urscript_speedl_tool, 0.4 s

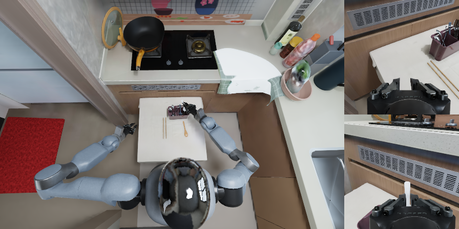R 100 1190 547, -55 41 73, 80 -1 60, 10. L -279 1201 366, 33 71 63, 88 0 -47, 23. Camera 1416, 1 94 35, 100 -1 0

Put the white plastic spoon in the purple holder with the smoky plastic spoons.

speedl(in_tool([-0.122, 0.002, 0.047, -0.06, 0.02, 0.03]), a=5) # right
rq_move(255) # right
speedl(in_tool([0.000, 0.000, 0.000, 0.00, 0.00, 0.00]), a=5) # left
rq_move(197) # left
